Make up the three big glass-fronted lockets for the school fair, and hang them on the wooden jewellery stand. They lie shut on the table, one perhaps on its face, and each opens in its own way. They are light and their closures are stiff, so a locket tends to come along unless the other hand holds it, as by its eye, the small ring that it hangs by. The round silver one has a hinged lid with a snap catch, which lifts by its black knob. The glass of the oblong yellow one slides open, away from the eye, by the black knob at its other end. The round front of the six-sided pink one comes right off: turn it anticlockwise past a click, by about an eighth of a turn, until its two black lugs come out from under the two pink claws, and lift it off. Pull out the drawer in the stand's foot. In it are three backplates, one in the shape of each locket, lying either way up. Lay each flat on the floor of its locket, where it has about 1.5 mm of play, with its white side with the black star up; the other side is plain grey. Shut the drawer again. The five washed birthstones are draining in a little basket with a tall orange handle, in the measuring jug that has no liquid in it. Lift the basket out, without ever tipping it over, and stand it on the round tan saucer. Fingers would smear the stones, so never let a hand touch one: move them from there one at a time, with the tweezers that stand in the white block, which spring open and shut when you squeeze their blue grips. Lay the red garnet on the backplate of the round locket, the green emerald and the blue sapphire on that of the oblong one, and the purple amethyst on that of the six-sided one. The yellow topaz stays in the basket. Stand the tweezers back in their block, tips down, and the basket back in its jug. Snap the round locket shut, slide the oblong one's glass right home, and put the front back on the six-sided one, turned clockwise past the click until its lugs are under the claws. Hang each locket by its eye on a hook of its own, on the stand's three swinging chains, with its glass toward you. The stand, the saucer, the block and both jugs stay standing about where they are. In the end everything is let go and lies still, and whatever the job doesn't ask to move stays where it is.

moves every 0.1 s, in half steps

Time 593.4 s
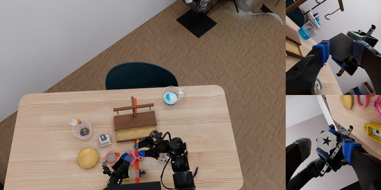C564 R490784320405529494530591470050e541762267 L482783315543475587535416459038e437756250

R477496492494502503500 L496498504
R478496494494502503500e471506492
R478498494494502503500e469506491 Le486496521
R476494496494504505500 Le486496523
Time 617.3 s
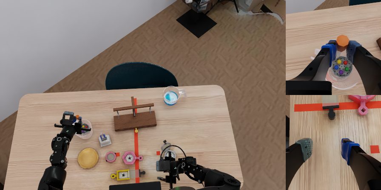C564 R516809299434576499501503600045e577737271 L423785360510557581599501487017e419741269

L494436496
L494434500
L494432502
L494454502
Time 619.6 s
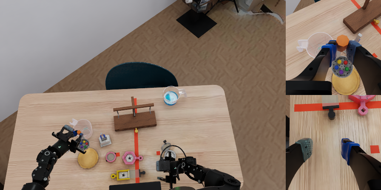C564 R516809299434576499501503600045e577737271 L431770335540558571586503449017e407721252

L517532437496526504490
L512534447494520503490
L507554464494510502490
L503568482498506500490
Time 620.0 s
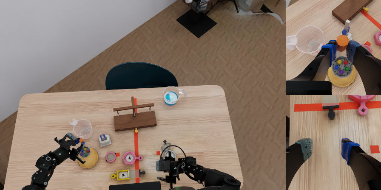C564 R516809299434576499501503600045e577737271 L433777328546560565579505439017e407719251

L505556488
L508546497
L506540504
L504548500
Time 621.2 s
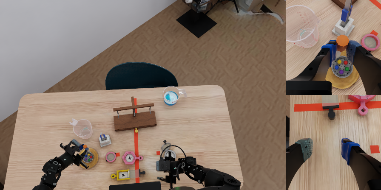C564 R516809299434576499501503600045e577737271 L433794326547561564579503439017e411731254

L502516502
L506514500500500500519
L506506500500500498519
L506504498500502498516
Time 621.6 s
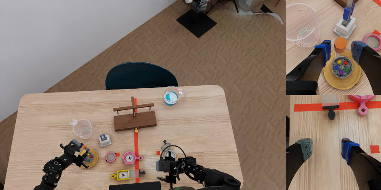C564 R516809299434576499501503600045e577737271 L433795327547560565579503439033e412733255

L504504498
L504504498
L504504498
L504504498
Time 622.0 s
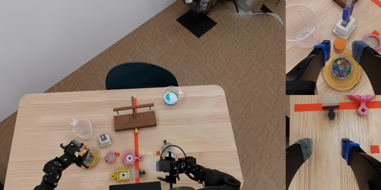C564 R516809299434576499501503600045e577737271 L433795327547560565579503439034e412733255

hold
hold
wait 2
L486472481
L469444461
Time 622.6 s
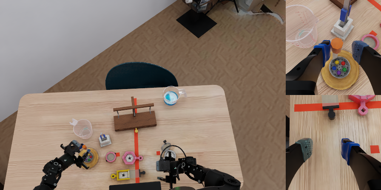C564 R516809299434576499501503600045e577737271 L433793325549559565579502439034e411731254

L478446476490486505500
L498466498477474510500
L531474513474474502500
L533478519476474500500
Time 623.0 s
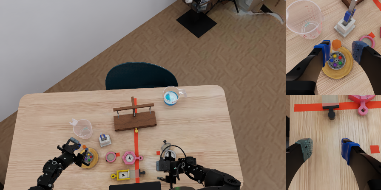C564 R516809299434576499501503600045e577737271 L433787325534570563589498454034e407722252

L528480524480472502500
L534482527480472500500
L540486525480474498500
L540486529480474498500
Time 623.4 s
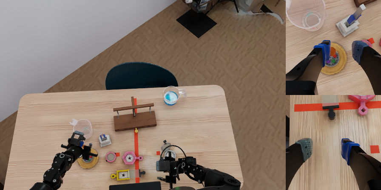C564 R516809299434576499501503600045e577737271 L436786329518581555597496475034e409726255

L540488529480472498500
L542490530482472499500
L542494528480474498500
L538494529480474500500
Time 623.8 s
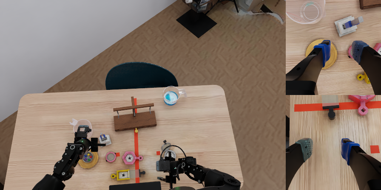C564 R516809299434576499501503600045e577737271 L442786332506590544600495498034e413734262

L535492533480474500500
L535494533480472502500
L535496533482472503500
L536498531482476501500e547522560
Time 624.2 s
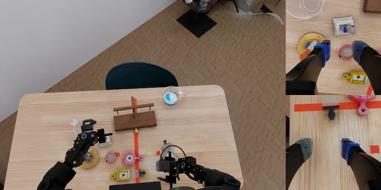C564 R516809299434576499501503600045e577737271 L446787336496595531598498517034e419738273

L526496522490486499500e535518537
L521504516494490498500
L509512509494492500500
L505516506494492500500
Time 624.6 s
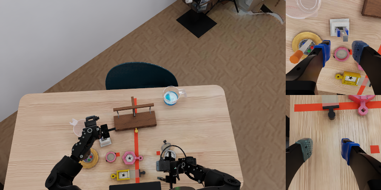C564 R516809299434576499501503600045e577737271 L449788340493597524597500526034e424741279

L508514503496494500500
L508514503496494500500
L508518501494494498500
L508520499492494497500
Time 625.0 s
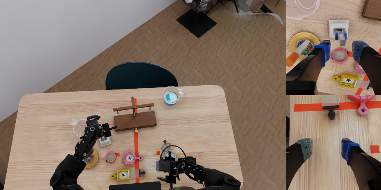C564 R516809299434576499501503600045e577737271 L450791341492597521596501529034e428743280

L506512498494496500500
L504504498
hold
hold
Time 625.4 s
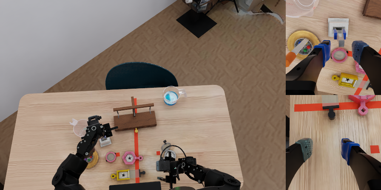C564 R516809299434576499501503600045e577737271 L451792341492598519595502530034e429744281

hold
L498526500
L498552498
L500564496
L504562496
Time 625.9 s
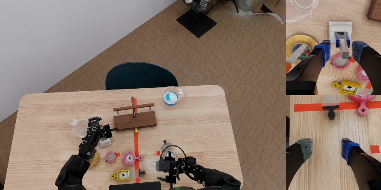C564 R516809299434576499501503600045e577737271 L450800342491598520595503531034e432746281

L504536498498498498482e525520494
L504514496498498498482e515514493
L504504494498500498489
L504504494
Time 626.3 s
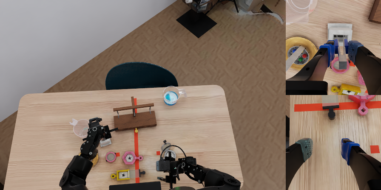C564 R516809299434576499501503600045e577737271 L450802343491598520595502532021e435748280

L502504494
L502504494
L502478496500502500506
L500454498
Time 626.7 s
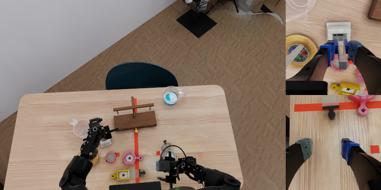C564 R516809299434576499501503600045e577737271 L451801341492598519595502531021e434748280

L496438504
L491434509
L493456509e494492503
L493478511e502500502
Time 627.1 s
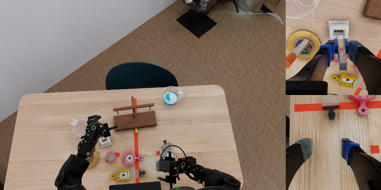C564 R516809299434576499501503600045e577737271 L450792342491598519595503531021e431746281

L498494506
hold
hold
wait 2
L484488479
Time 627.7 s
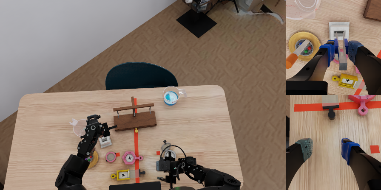C564 R516809299434576499501503600045e577737271 L450791342492598520595502530021e430746279

L468480455504502500500
L453482442
L447494433502502504500
L447502431502504504500
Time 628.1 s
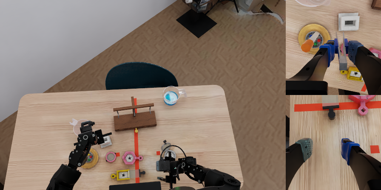C564 R516809299434576499501503600045e577737271 L444787332492597524596501528021e423744270

L449506434502504504500
L451516436
L457522442500502504500e486494431
L462524447500502504500e493498437
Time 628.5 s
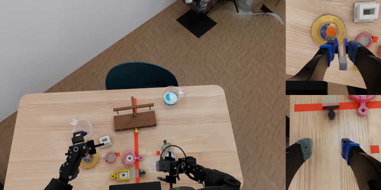C564 R516809299434576499501503600045e577737271 L436789322492596526597502526021e418742258

L474522454
L485516469
L490518481
L493520491
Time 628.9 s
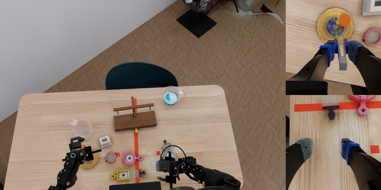C564 R516809299434576499501503600045e577737271 L433792317491596526597503525021e418742252

L493522491e515516487
L495520494e517518487
L498520494
L499520492
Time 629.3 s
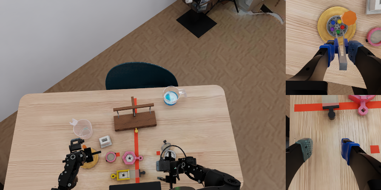C564 R516809299434576499501503600045e577737271 L432796317491596526597502525021e420745250

L495518494
L494514496
L496508498e511510493
L498504498e510510495
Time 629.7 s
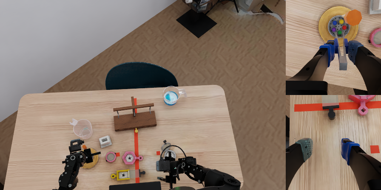C564 R516809299434576499501503600045e577737271 L431797316490596527597503525021e421745249

L500504498
L500504496
hold
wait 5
L500506500
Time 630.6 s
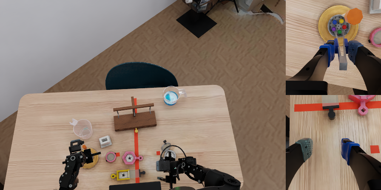C564 R516809299434576499501503600045e577737271 L431798316491596526597503525021e422746249

L502512498
L504512498
L504514500
L504516500
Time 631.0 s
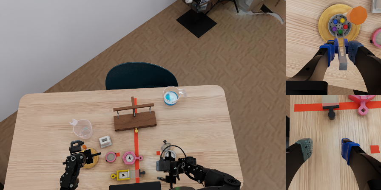C564 R516809299434576499501503600045e577737271 L431800316490596526597503526021e423747249

L504512500
L504506502e512510497
Le510508497
hold
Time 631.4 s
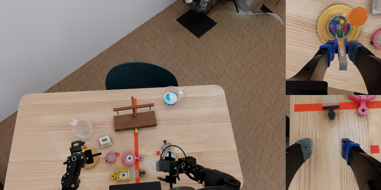C564 R516809299434576499501503600045e577737271 L432801316490596526597503525021e424748249

hold
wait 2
L500500500500502500490
hold
L500500498500500500490
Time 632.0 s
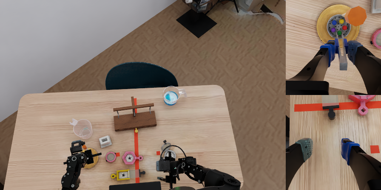C564 R516809299434576499501503600045e577737271 L432801316491596526597503525020e425748249

L500500500500500500490
L500500500500502500491
hold
hold
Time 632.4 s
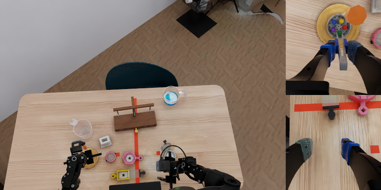C564 R516809299434576499501503600045e577737271 L432801316491596526597503524020e424748249

L500474502
L498448502
L498454506
L496480506
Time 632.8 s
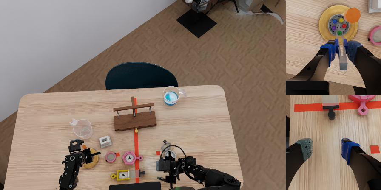C564 R516809299434576499501503600045e577737271 L432796316491596526597503525020e423746248

L500496502
L500496502
L500496502
L500496502
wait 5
L527500486500508500490
L554500472500518500490
L569504464498526500490
